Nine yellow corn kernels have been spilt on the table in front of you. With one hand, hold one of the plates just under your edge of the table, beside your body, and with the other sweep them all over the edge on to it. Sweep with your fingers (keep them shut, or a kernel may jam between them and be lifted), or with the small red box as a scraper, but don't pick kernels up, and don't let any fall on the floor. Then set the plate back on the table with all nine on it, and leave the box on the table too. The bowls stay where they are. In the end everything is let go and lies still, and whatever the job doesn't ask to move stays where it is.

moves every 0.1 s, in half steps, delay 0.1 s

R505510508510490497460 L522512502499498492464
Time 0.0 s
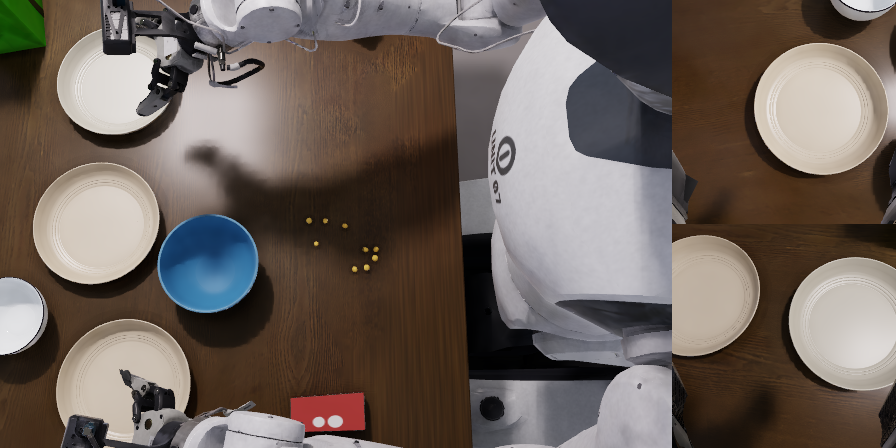C575 R430723367420558486485502599121e552714390 L431721249420559514517499599120e555711229

R507522513520478494460 L543526504499496484464
R508528519525474492460 L555532507498498480474
R508526521527474492460 L557532509498498478492
R508526521528474494460 L557532507498496478500
R510526521528474494466 L555532507498496480500
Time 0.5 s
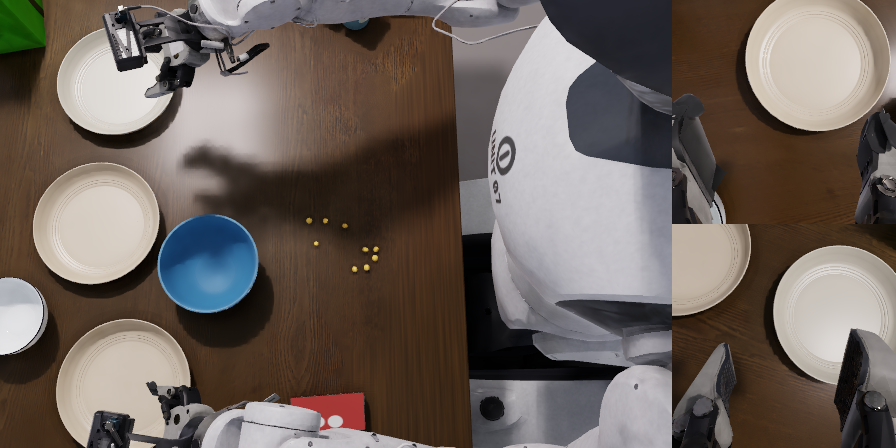C575 R432729370427566482465486592056e551711397 L443727250430571511513498599085e558712229

R510528519525474492482 L557534507500496480500
R508526519525474492493 L557534509500496480500e517498482
R508526521528472494500 L557532507498496478500e514494475
R508526521528472494500 L559532507496498478500
R508526521526474494500 L557532507498498480500
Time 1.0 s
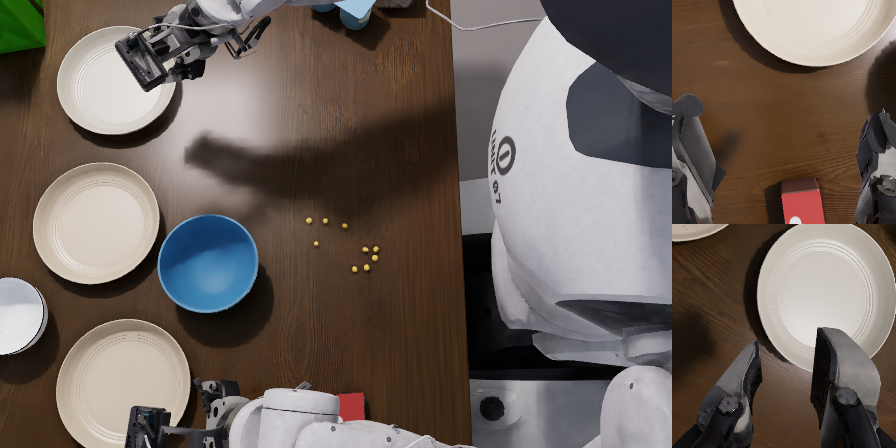C575 R434736375436574482442469575031e549706405 L457736251444583507509497600085e562711226

R508526519526474494500 L557534507498498478500
R508526519527474492500 L557534505498496478500e500476436
R508526519527474492500 L557532505498496480500e487452395
R508524521526474494500 L556530499494500480500
R508526521526474494500 L554530501494500480500
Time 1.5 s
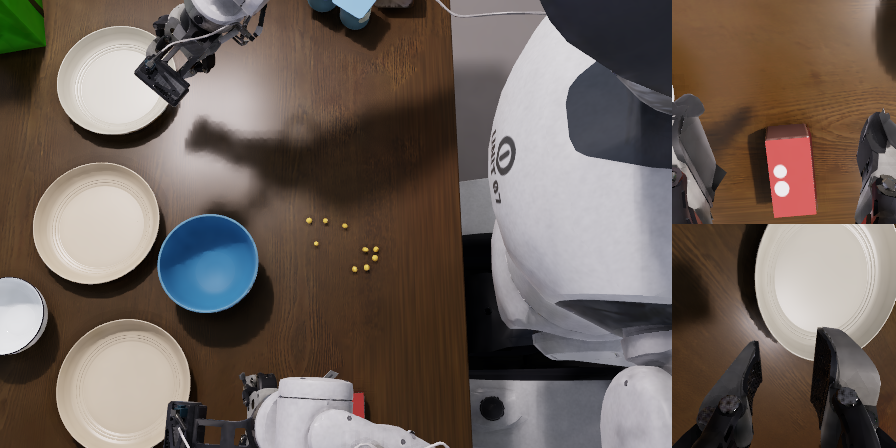C575 R437743379445582486424458550031e546702410 L471744253461592505504496600085e562706214

R508526521528474494500 L555530505496498478500e474450434
R508526519527472492500e480466528 L554530503496498478500e473452444
R508526519525472492500e479460532 L552530499496498480500
R506524524528474494500 L552532501496498480500
R503514514516484497500 L534520501499498488500e484474477
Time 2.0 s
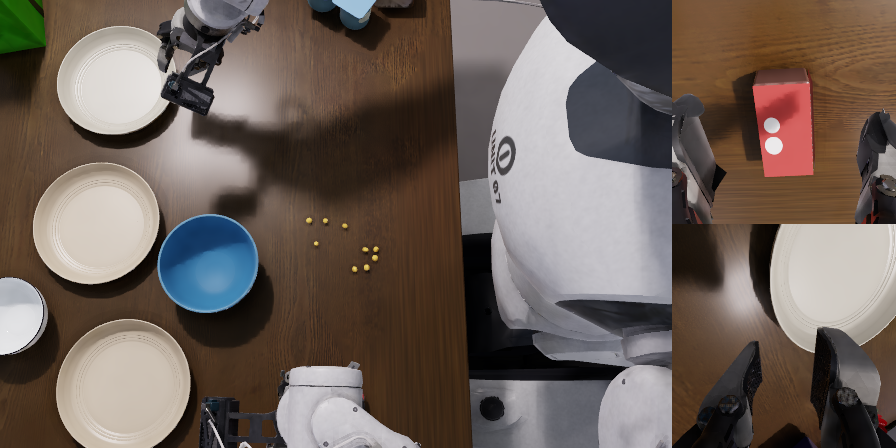C575 R439750384454588493413456519031e543695416 L485752254479598503501498600085e558696201

R501522508512486497500e483476514 L528516499497498490500
R497528512514486497500e479470514 L528516499497498488500
R497530514516486495500 L532518503499500486500
R497516508510492497500 L520512500499500492500
R494516503504496500500 L516510499499498494500
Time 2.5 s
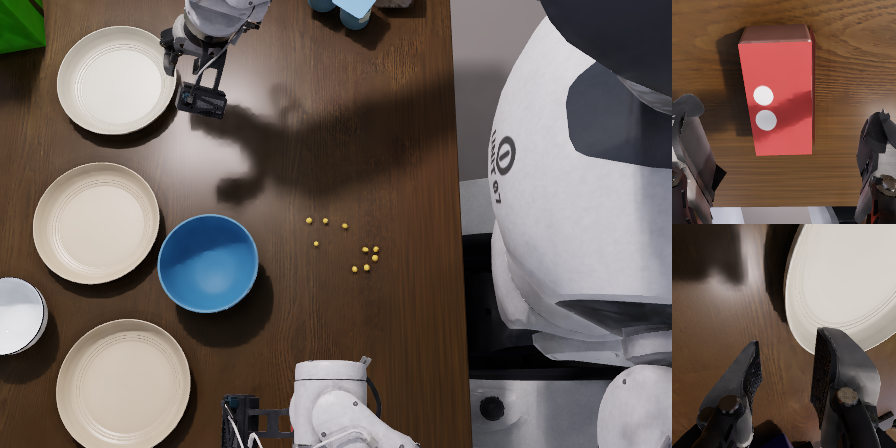C575 R440756387457590499410457503031e539690418 L493757255489599501500499600085e555693198

R492518499e484482503 L516510501499498494500e485480487
R492518499502498500500e480478506 L516510499499498494500e483476485
R492512505 L510506495498500496500
R492510503 L510506499498500496500
R494512501502498500500 L512508501497500494500
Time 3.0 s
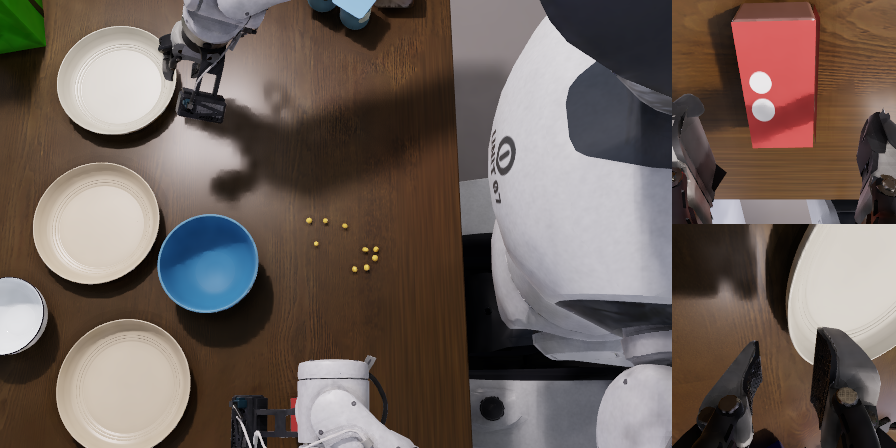C575 R438760387457590499410457500031e536688418 L497759255494600501498499600085e553690196

R494512499e486486499 L512508501499498494500e487486493
R496508498e488486501 L508504499e489484491
L499502494
hold
hold
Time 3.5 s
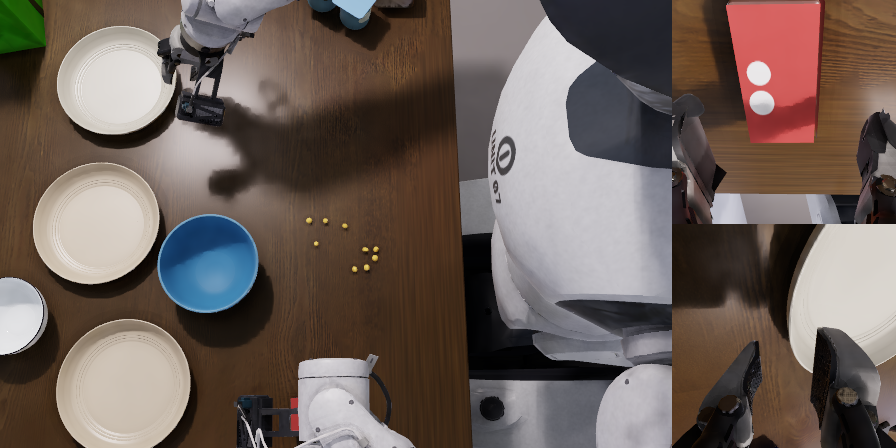C575 R437762387458591500409458499031e534687417 L499760255497600501498499600085e552688195

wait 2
R490516501 L498520498
R482534502 L496542498
R488526499 L502534498
R490522497 L504530498
R486524497 L500532498e498502502
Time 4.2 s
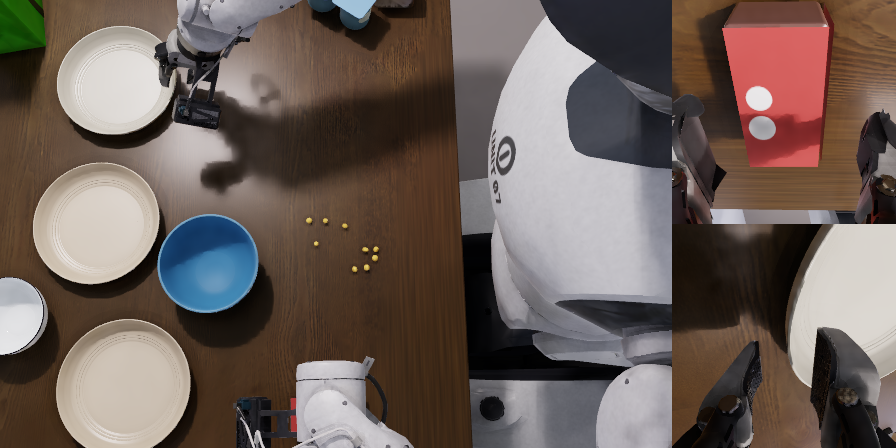C575 R435767388457590500410457499031e532687415 L498765254496600500497500600085e552690197

R488528497e479494486 L502532498e496502502
R494514499500500498469e483490493 L500516496498500500460
R498502500502500498469 L500506498500498500460
R498498496500500500481 L500502500500500500460
R502502496500500500494 L500500500500500500460
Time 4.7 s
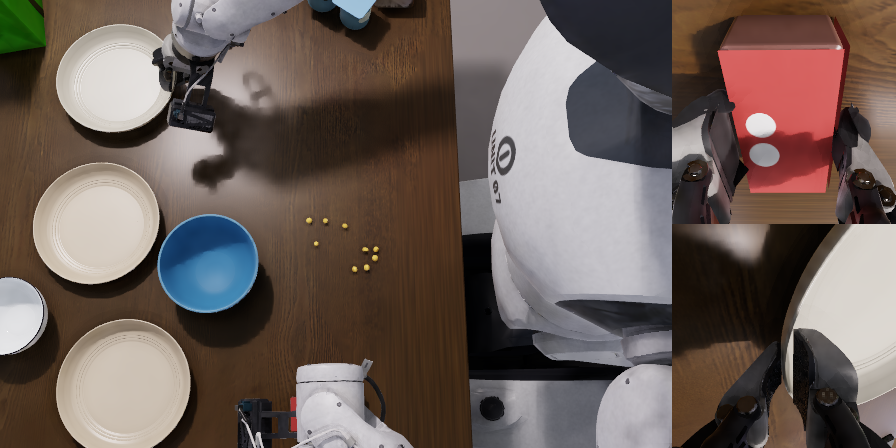C575 R432770388458591500409458499006e529687413 L498770254496600500497499600053e552691197

R502502496500500500494 L502500500500500500460
R502502496500500500494 L502500500500500500460
L502500500500500500460
hold
R500480498 L500480500
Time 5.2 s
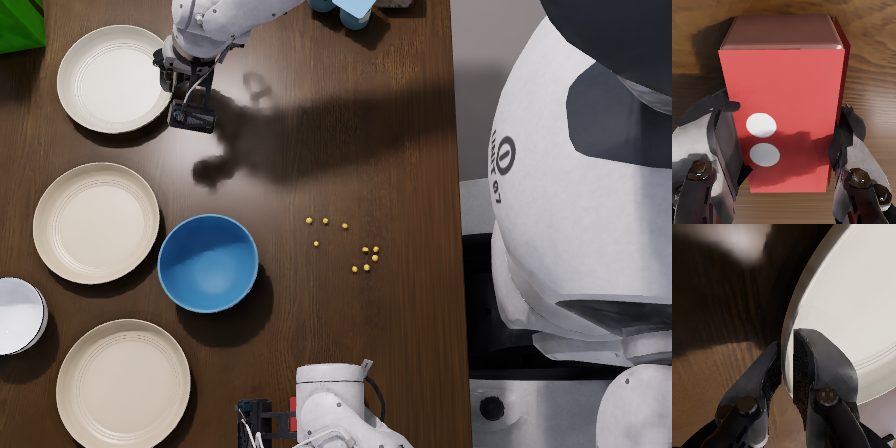C575 R433770388458591501409458499006e529687413 L498770254496600500497499600049e552691197

R500458498 L500458500
R496464502 L496466500
R492482505 L494486501
R498496504 L498496500
R498496504
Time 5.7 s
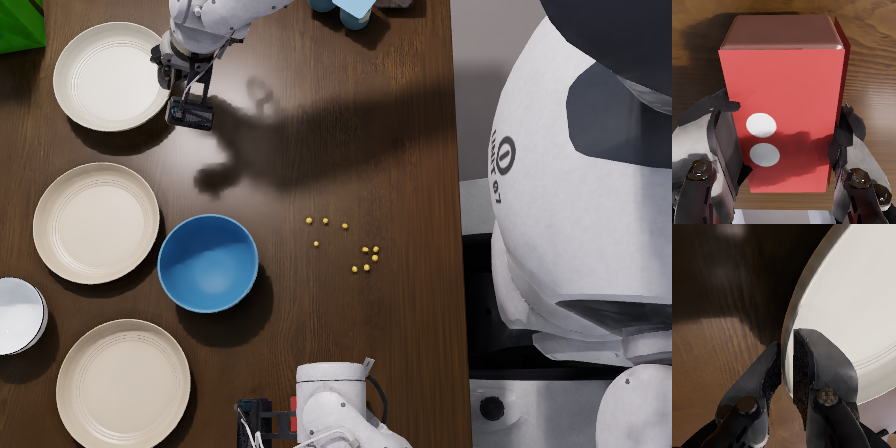C575 R433766387458591500409458499006e530686414 L498765254497600500497499600049e551689196

R498496504
R497496506
R496498504
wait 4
R526498500500496500494 L504500518500514500490
R554498497500492500494 L507500537500526500490
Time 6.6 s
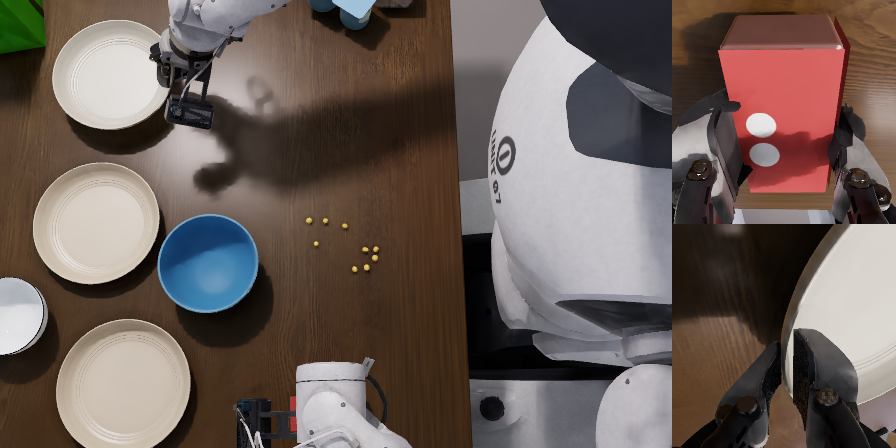C575 R433765387458591500409458499006e531685415 L498765254496600500498500600049e551689196

R574504499500492498494 L511500551500532500490
R576506497500492498494 L511500551500534500490
R574504497500492500494 L513500551502534500490
R576504497500492500494 L513500551502534500490e459492516
R578506497500490498494 L513500551500534500490e453488516
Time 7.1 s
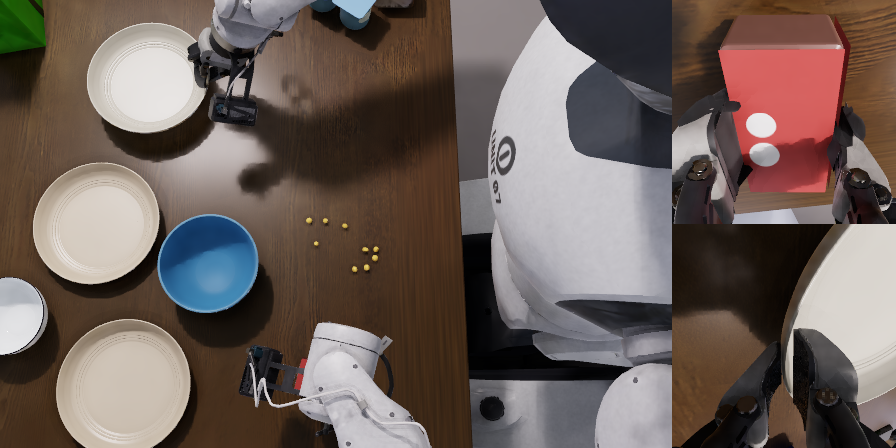C575 R449764387457590497410457493006e542682425 L501765266497600501526499597049e545690200

R578506497500490498494 L508498549498534500490
R576504497500492498494 L508500549500534500490
R578504497500492498494 L510502549500534500490
R578506497500490498494 L510502549500532500490e454488526
R578506497502490498494 L510500549500532500490e448480527
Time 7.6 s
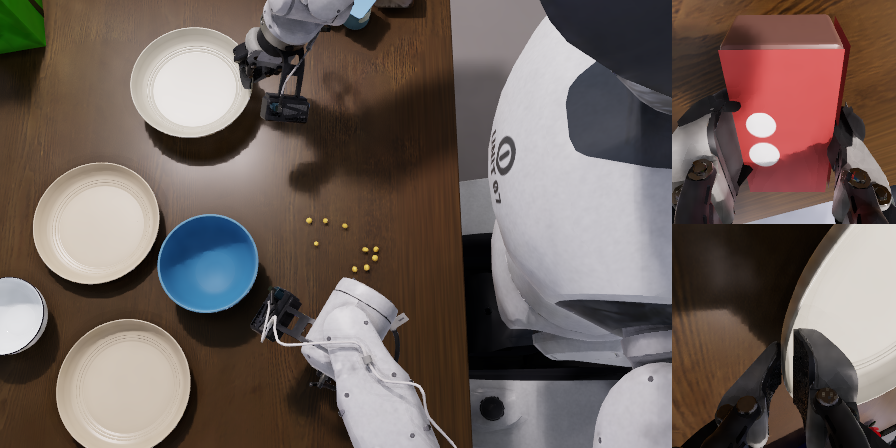C575 R467764386457590493411457486006e552676433 L504765278497600502553499585049e536689206

R578506497502492498494 L502500546500534502490
R578504495500492498494 L504502548500534500490
R578504497500490496494 L500502548500534500490
R578504497500490498494 L496500549500534500490e449478541
R578504497500490498494 L490500549500532500490e446472543
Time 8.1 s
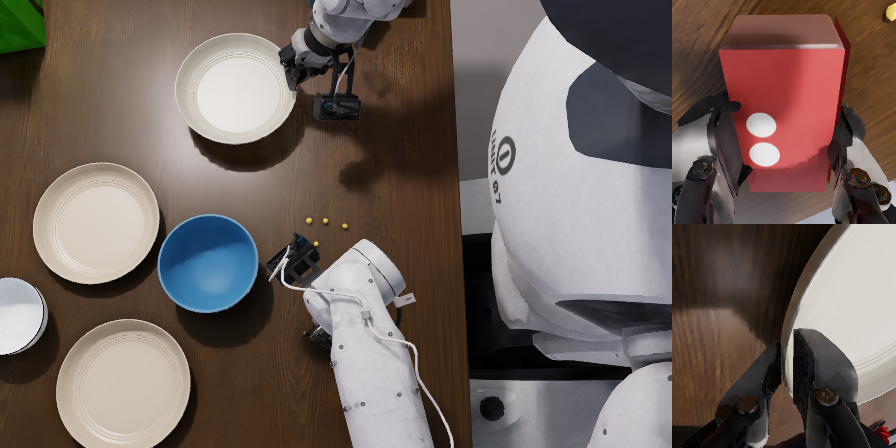C575 R484764385458590490412457479006e561668438 L505765291498600504576499565049e526687214

R582506497502490496494 L480500546498534502490
R578504499502490498494 L476502546498534502490
R578504499500490498494 L474502548500532500490
R580504501500490496494 L470502547500532500490e459472554
R580504501500490496494 L466502547500532500490e457464556
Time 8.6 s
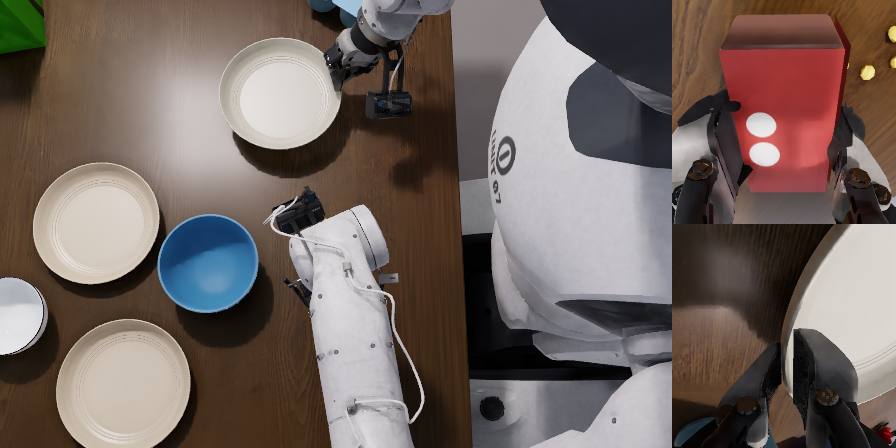C575 R502764385459590487415457472006e567658440 L501765303499600504592499540049e516683226

R580504499500490498494 L460500546498532502490
R580506501500488498494 L462500548498532502490
R582506501500488496494 L466500549500532500490
R581504503502488496494 L466502547500532500490
R580502501500488496494 L466502547500530500490e481474560
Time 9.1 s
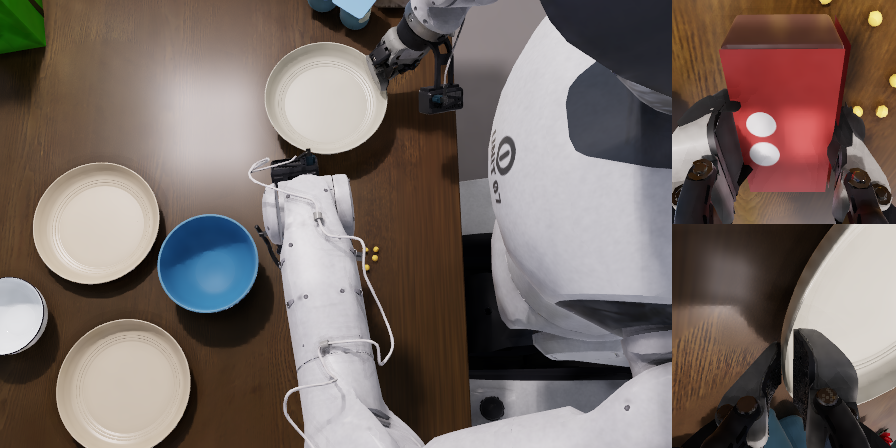C575 R519764385460590483418456463006e572649441 L492765315500600503599499510049e509678240

R581504503500488496494 L466502547500530500490e483472562
R583504505502488496494 L462500546500532502490
R583504505500486496494 L464502545500532502490
R581502505500486496494 L466504545500530502490
R581504507502486496494 L470508543498526500490
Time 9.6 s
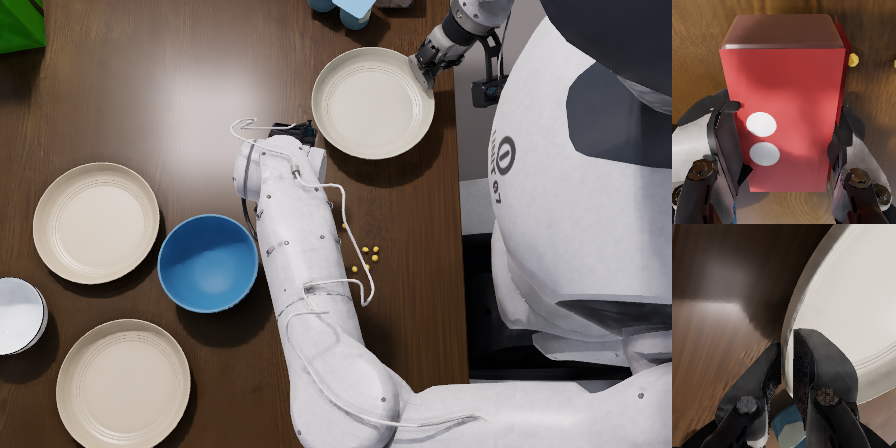C575 R537764385463590478423456453006e573642441 L484765326501600504598500481049e507674254

R581502505502486498494 L478522528498516500490
R581502507500486498494 L487534517500510500490
R581504509500486496494 L522526494500494498490
R581504509502486496494 L551510483500478498490
R581502509502486496494 L569502482500474498490
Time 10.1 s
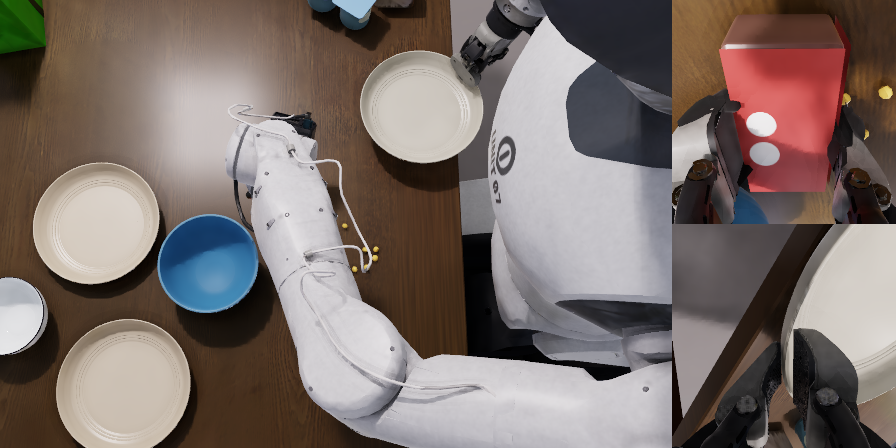C575 R555764386466590473430456443006e573638441 L483770330500600503597501476049e509675261

R581502509502486496494 L573502487502474498490
R579502509502486496494 L576502491502474498490
R579502507500486496494 L574502491502474498490
R581502505500486498494 L572502496502476496490
R581502507502486498494e490522503 L568502496502478496490
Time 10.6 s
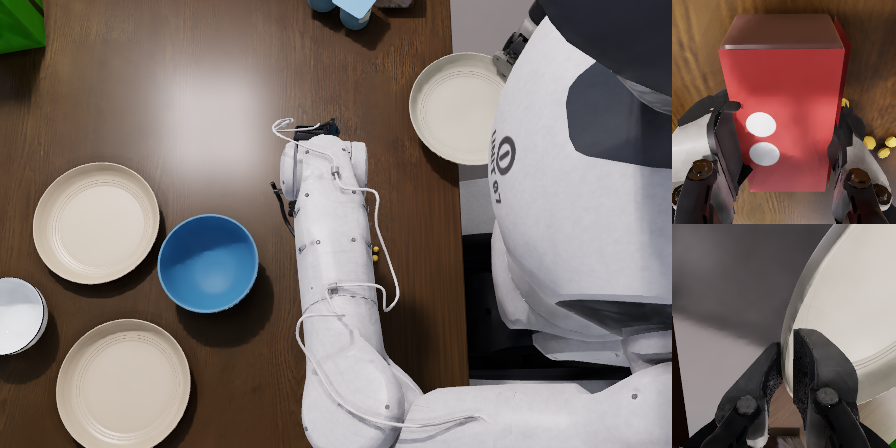C575 R573764388470590469439457434006e572639441 L498770327499600503600501501049e509679252

R581502505500486496494 L536482495500482498490
R581502505500486496494 L505462491500486498490
R571520506500482498494 L488468481502476500490
R562536502500480496494 L491488471502468500490e491482469
R530554501502482498494 L499500464500464498490e493486468
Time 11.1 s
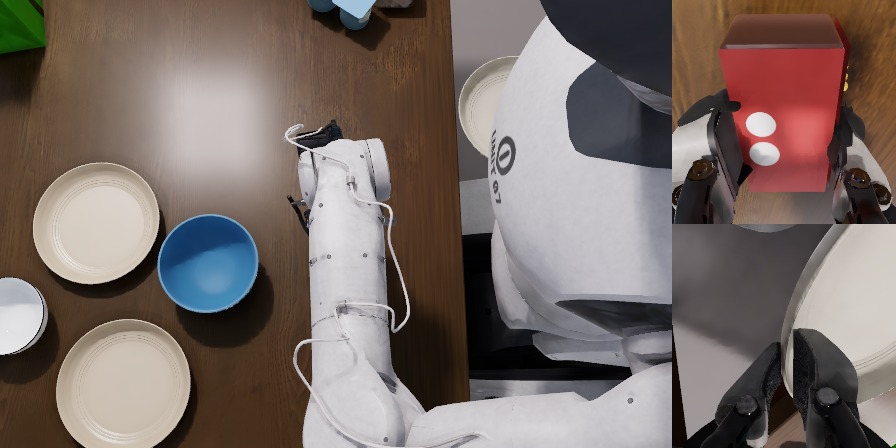C575 R590767389475590465449457425006e572646441 L503765323499600504598500521049e510679246

R508564497500482498494 L493500464500464500490
R488568495500484500494 L495500466500464500490
R484570497500486502494 L499502468500464500490
R479564494500486502494 L503502468502464498490
R475558492500484500494 L503502466502464498490e503496466
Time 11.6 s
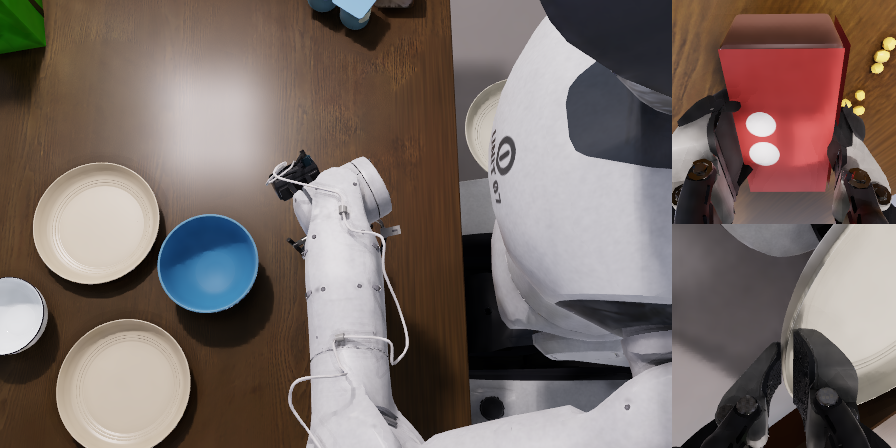C575 R591783389482591462460458418006e574657441 L501765314498600503585501552049e510678238

R459532486500486500494 L499502468502464498490e503494470
R448512481500490502494 L495502466500464500490
R463500485 L498502480500478500490
R469498487498496500494 L505502486500482498490
R473498488500494498494 L503500484502478500490
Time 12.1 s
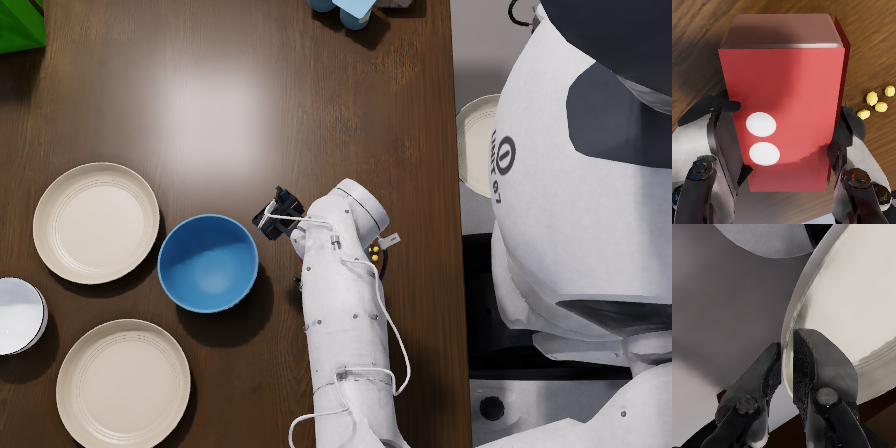C575 R582789385485591461468458415006e574661440 L501765307497600502568500574049e512679231

R463498487500494502494 L500502480502478500490
R477500492 L503502488500488498490
R483500491500496500494 L501502494500490498490
R487500491 L501500492500490500490
R483498491 L501502492502490500490
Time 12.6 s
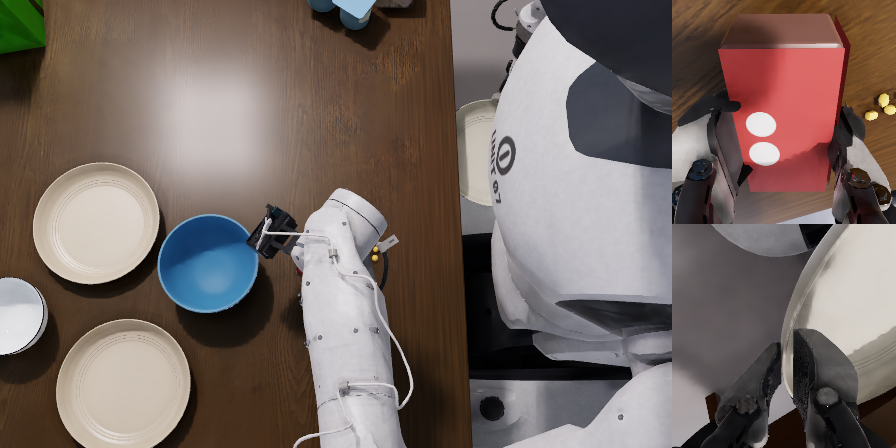C575 R576789383487591460472458414006e573660440 L500765303497600502557500582049e513680227

R485498493500498500494 L501502494502490500490
R487498493 L503502494500490498490
R485500493500496500494 L503502494500492498490
R488500495 L501502494500492498490
R492500497 L502502496
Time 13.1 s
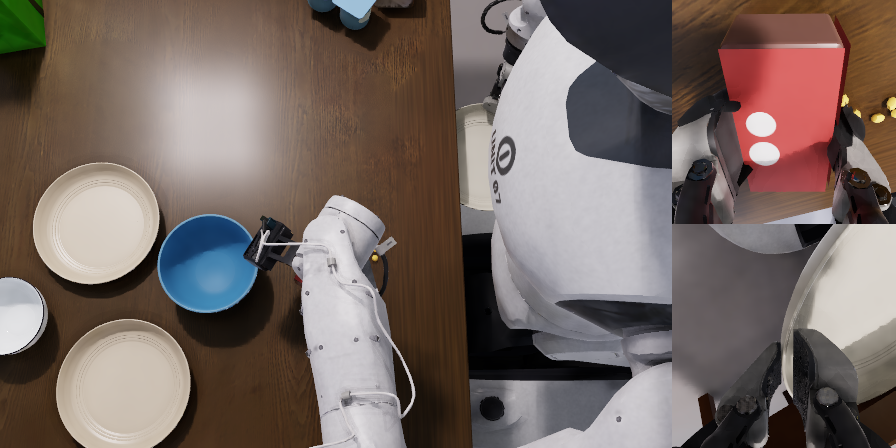C575 R572789382488591460474458413006e572660440 L500765301497600502550500587049e514680225

hold
hold
hold
hold
hold
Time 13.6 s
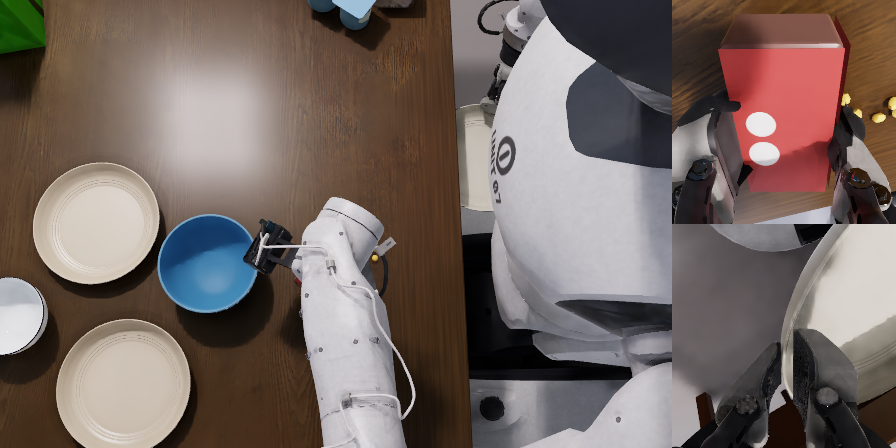C575 R572789382488591460474458413006e572660440 L500765301497600502549500587049e515681226

hold
L502520504
L503538508500502502490
L519528528500508500490
L530510547500510498490
L536502561500512500490
L535502559500512500490
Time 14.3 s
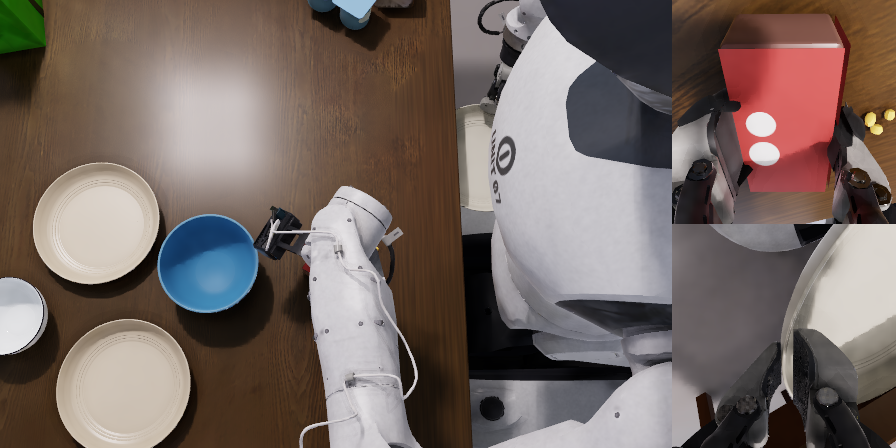C575 R572789382488591460474458413006e572660440 L503770307497600502552500585049e515684231

L539502557500514500490e502518548
L539500557500514500490e504518550
L543500558500514498490
L541500557500514500490
L541502555500516500490
